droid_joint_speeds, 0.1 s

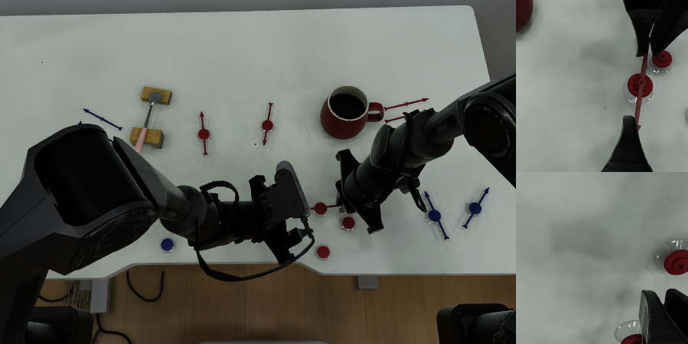R joints 23 127 -43 40 15 58, 234 -150 54, -5 17 -98, -95 -31 0, 9. L joints -55 131 -46 17 -32 -2, 203 -63 91, 22 -66 -72, -95 -31 1, 51. Camera -1 5 855, 35 0 -94, -2 -100 -1

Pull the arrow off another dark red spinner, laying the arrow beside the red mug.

[-0.05, 0.05, 0.08, 0.66, -0.11, -0.67, 1.00, -0.02, 0.09, -0.08, 0.01, -0.02, 0.00, 0.48]
